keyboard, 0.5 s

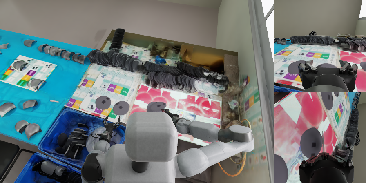R 180 1240 630, -37 58 73, -26 -82 52, 2. L -211 1171 541, 14 27 95, 99 -1 -15, 89. Camera 1347, -2 84 55, 100 2 0

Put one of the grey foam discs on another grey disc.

R> a13 f4 w13 q1 x2
